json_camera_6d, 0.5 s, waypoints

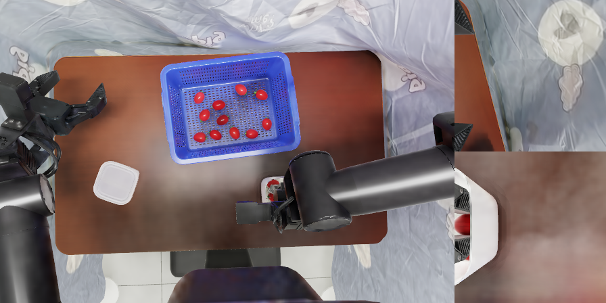R 138 133 753, -3 2 100, -4 -100 2, 27. L -344 -177 619, 17 -76 62, 96 26 5, 103. Camera 788, 3 -2 -100
{"right": {"position": [0.138, 0.133, 0.753], "rotation": [-0.999, 0.035, -0.033, -0.036, -0.999, 0.019], "gripper": 0.027}, "left": {"position": [-0.344, -0.177, 0.619], "rotation": [0.199, -0.594, -0.779, 0.965, 0.259, 0.050], "gripper": 0.103}}

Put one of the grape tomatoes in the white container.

{"right": {"position": [0.138, 0.135, 0.759], "rotation": [-0.998, 0.038, -0.041, -0.039, -0.999, 0.030], "gripper": 0.042}, "left": {"position": [-0.344, -0.177, 0.619], "rotation": [0.199, -0.594, -0.779, 0.965, 0.259, 0.050], "gripper": 0.103}}
